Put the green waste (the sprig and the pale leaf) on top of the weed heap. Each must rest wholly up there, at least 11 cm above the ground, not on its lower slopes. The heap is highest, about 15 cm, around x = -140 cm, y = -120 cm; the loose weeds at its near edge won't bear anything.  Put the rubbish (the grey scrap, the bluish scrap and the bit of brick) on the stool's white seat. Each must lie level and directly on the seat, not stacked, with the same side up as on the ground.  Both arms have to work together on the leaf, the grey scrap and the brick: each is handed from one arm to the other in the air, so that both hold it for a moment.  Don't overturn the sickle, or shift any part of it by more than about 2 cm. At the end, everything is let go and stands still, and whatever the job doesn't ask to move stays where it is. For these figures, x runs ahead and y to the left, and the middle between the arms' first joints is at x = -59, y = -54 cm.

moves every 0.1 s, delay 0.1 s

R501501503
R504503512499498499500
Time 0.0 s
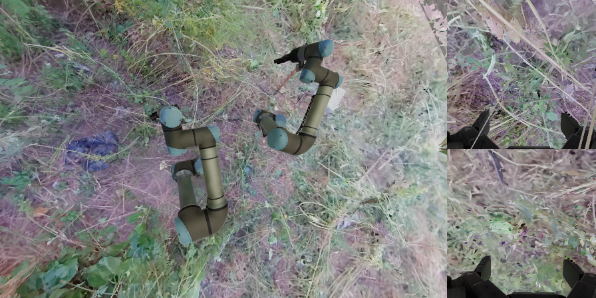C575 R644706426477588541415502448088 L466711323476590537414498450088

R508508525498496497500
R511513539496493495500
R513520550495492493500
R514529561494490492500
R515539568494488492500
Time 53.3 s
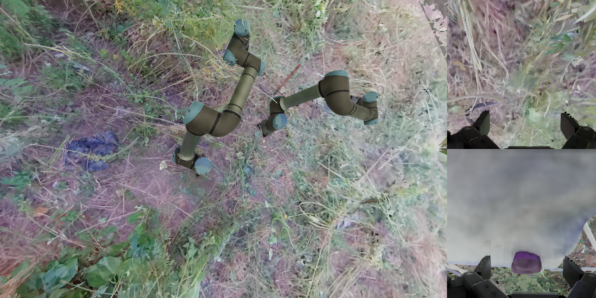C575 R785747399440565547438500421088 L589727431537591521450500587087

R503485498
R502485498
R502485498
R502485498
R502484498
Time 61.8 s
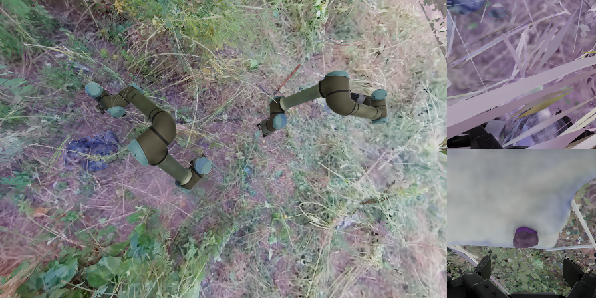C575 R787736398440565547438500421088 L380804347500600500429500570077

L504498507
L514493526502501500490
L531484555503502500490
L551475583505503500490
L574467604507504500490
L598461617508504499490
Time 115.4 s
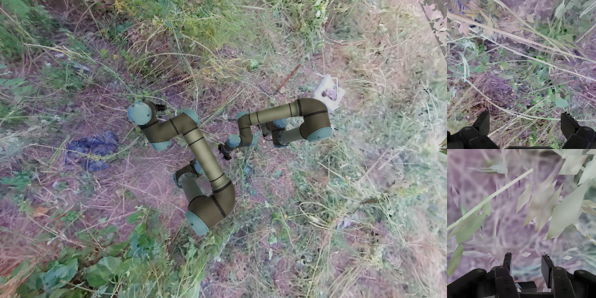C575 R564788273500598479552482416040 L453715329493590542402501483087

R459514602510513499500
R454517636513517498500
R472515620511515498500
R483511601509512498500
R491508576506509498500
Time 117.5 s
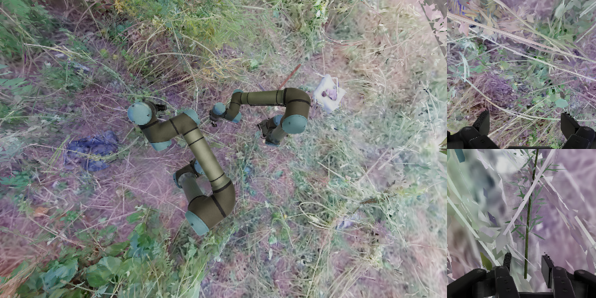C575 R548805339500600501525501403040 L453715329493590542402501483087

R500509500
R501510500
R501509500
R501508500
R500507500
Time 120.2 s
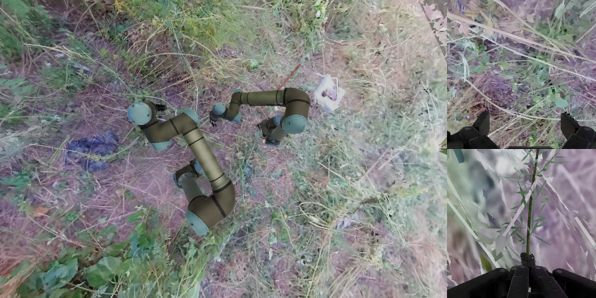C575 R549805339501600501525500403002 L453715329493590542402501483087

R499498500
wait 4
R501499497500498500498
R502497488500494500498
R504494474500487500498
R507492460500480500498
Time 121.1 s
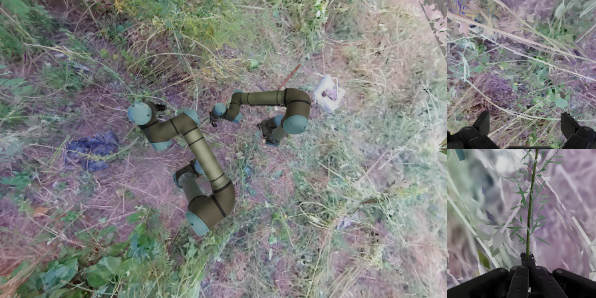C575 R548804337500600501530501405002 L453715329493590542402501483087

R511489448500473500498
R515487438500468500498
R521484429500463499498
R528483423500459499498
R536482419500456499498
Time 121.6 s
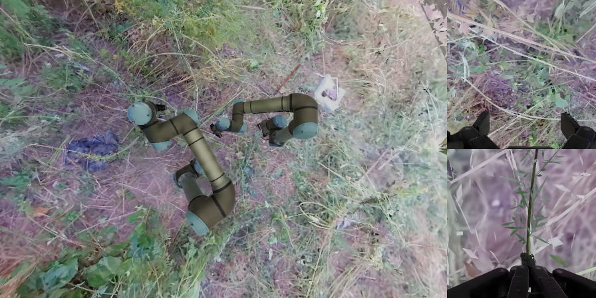C575 R555798310500600501570501429002 L453715329493590542402501483087

R544481418500453500498
R552480418500451500498
R559480421500449500498
R564481425500449500498
R569482432500449500498
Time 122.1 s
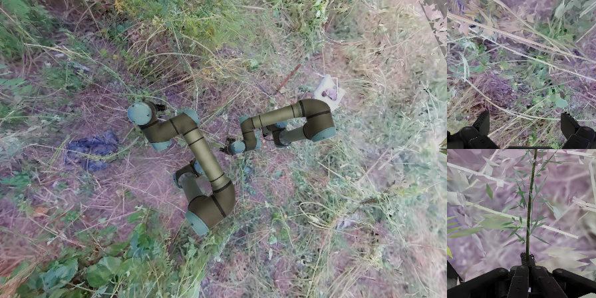C575 R577788273499600501600501498002 L453715329493590542402501483087

R573482439500450499498
R575483447500451499498
R574484455500454500498
R571486463500457500498
R567488471500460500498
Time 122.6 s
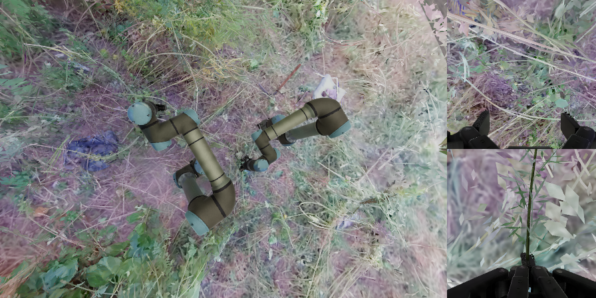C575 R610780247499600500572501569002 L453715329493590542402500483087

R561490478500464500498
R553491484500469500498
R543493489500475500498
R532495493501482500498
R520498497500489500498
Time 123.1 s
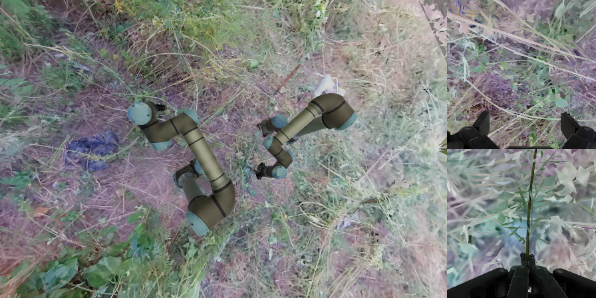C575 R634775238499600500529501596002 L453715329493590542402500483087

R509500499500496500498
hold
hold
hold
hold
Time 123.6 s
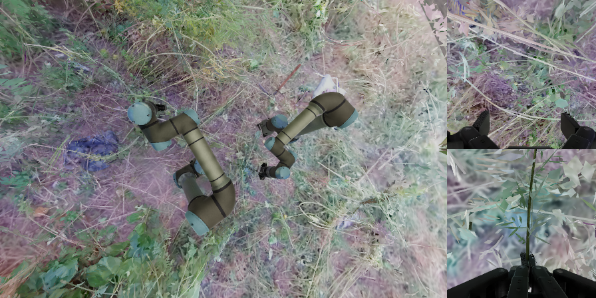C575 R638775238498600499523501597003 L453715329493590542402500483087

R502500497500498499498
R508497488501492499498
R518493474501483500498
R531489460500474500498
R544487449500466500498
R559485441500460500498
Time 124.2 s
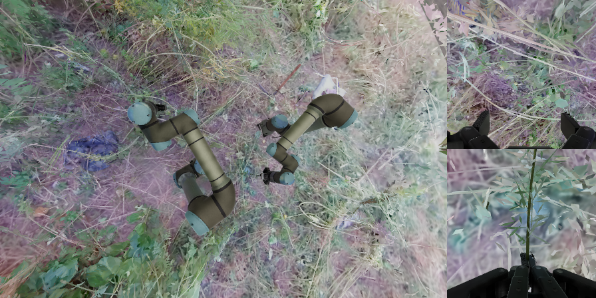C575 R646772227499600500499500600002 L453715329493590542402500483087

R575484436501454500498
R592484436501450500498
R609486439501446500498
R626488447500443500498
R639490457500441500498
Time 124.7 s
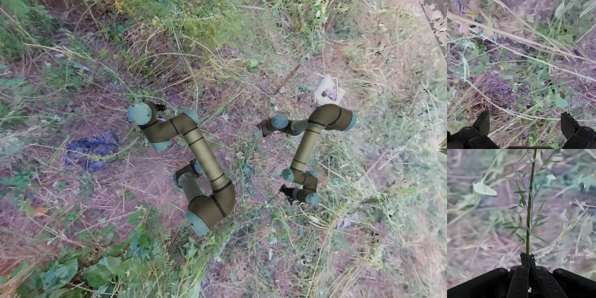C575 R686765199499600499429500571002 L453715329493590542402500483087

R650492472500441500498
R656495488501442500498
R656497505501444500498
R652499519501447500498
R642501532500451500498
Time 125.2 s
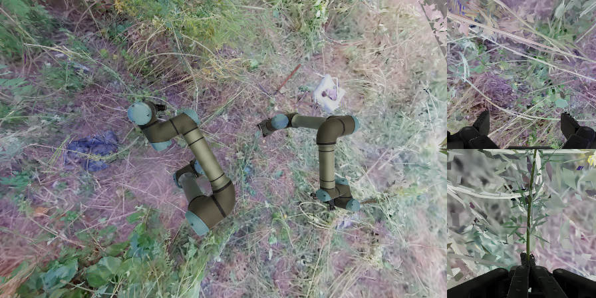C575 R755761192500600500401500486002 L453715329493590542402500483087

R628503541500455500498
R610504545500461500498
R589504543500468500498
R565504535500477500498
R538503523501486500498
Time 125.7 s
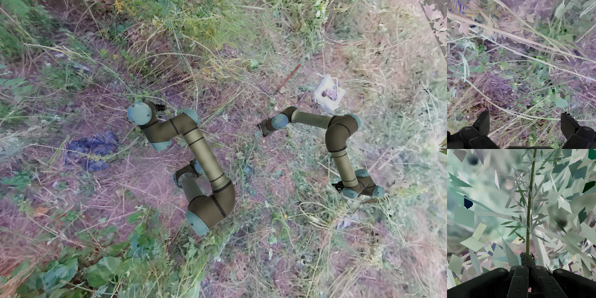C575 R808762210501600499429500429002 L453715329493590542402500483087

R516502510501494500498
R504501502
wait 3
R500505500
R500509500
R500513500
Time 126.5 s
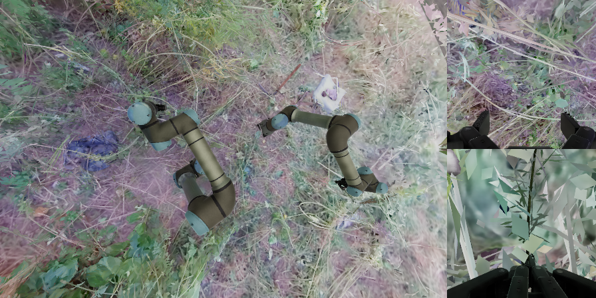C575 R814764214501600500436501423002 L453715329493590542402500483087

R500513500
R500512500
R500511501
R500509501
R499507501
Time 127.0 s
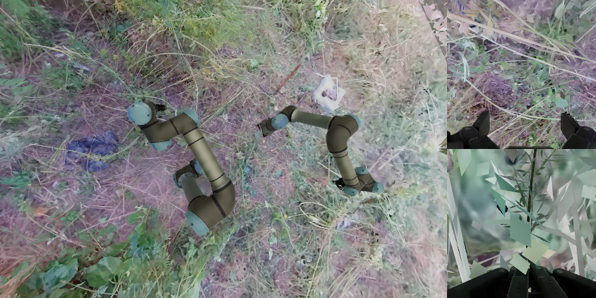C575 R815768214501600500436501423002 L453715329493590542402500483087

R500504500
R500503500
R500501500500500500540
R500500500500500500540
R500500500500500500540
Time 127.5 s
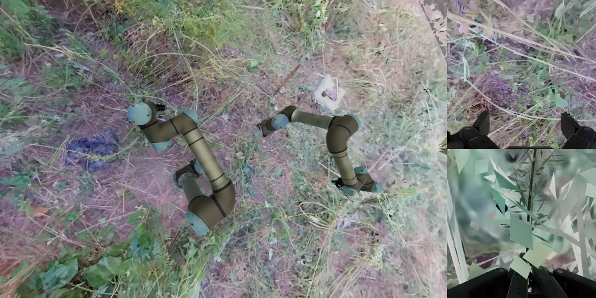C575 R815770214501600500436501423010 L453715329493590542402500483087

R499500500500500500537
R499500500500500500524
R500499500500500500512
R500493500
R500487500
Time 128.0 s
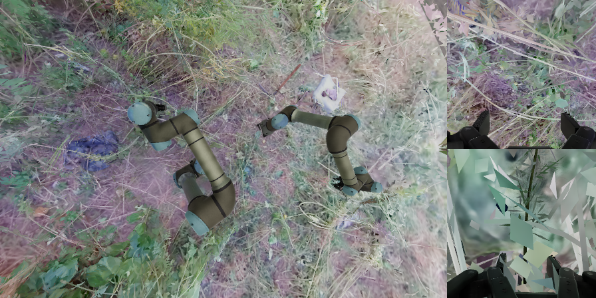C575 R815770214501600500436501423053 L453715329493590542402500483087

R500483500
R500483500
R500483500
R500483500
R500483500
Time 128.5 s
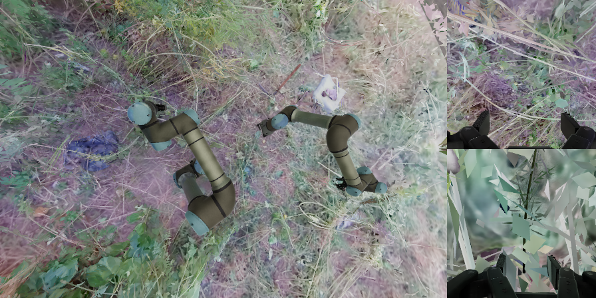C575 R814763214501600500436501423053 L453715329493590542402500483087

R500483500
R500483500
R500483500
R500489500
R500494500
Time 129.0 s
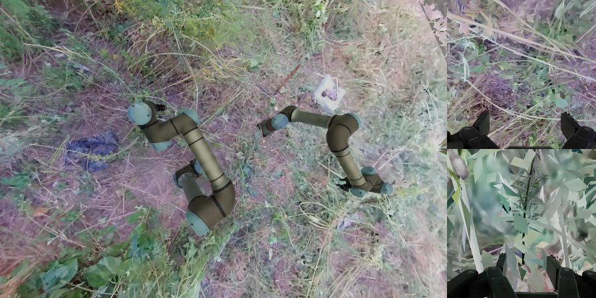C575 R814756214501600500436501423053 L453715329493590542402500483087

hold
hold
hold
hold
hold
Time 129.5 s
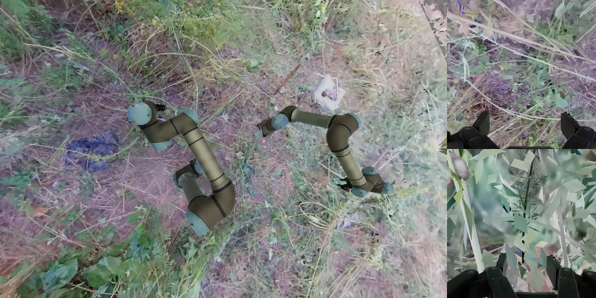C575 R814756214501600500436501423053 L453715329493590542402500483087

hold
hold
hold
hold
hold
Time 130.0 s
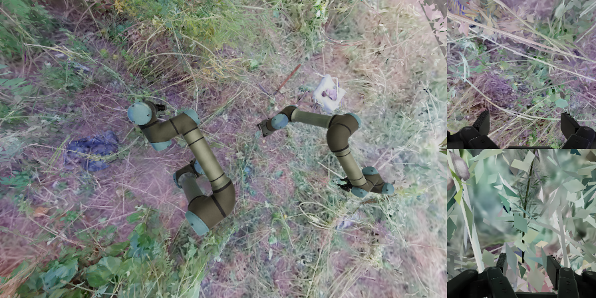C575 R814755214501600500436501423053 L453715329493590542402500483087

hold
hold
hold
hold
hold
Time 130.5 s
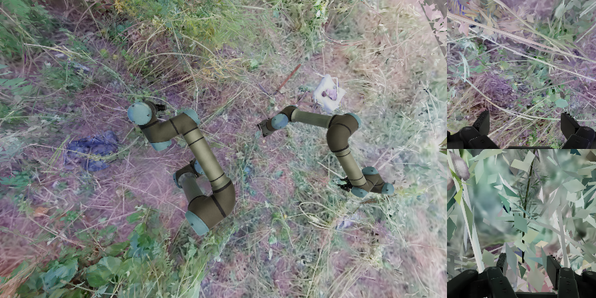C575 R814755214501600500436501423053 L453715329493590542402500483087

done
